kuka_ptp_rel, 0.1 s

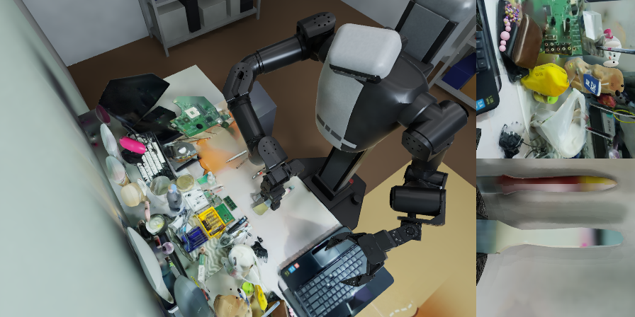R joints -82 -17 111 -94 19 -8 67, 356 19 33, 1 0 -100, -3 100 0, 33. L joints 19 10 29 -153 -13 73 -55, 380 337 194, 78 -22 -58, -27 -96 0, 92. Camera 701 301 1085, -30 -43 -85, -82 57 0

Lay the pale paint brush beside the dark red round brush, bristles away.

R: PTP_REL {A1 0.17, A2 0.15, A3 0.09, A4 0.26, A5 0.12, A6 0.00, A7 -0.13}
R: GRIP(0.0)
